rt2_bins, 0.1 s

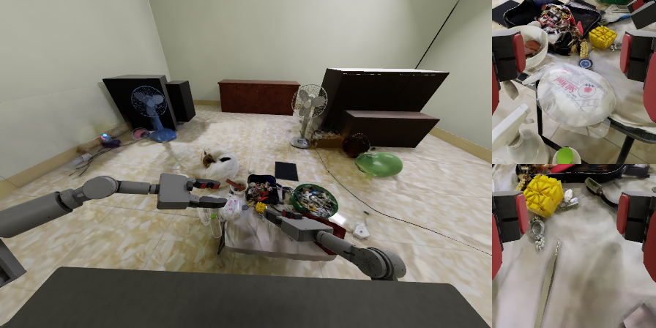R 580 -157 60, 70 36 -62, 20 -93 -31, 106. L 615 155 173, 37 -79 -50, -92 -40 -4, 106. Base. Camera 133 3 760, 79 2 -62, 3 -100 1

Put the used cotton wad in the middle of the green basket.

0 130 133 137 128 128 136 0 128 128 128 128 128 128 0 128 128 128
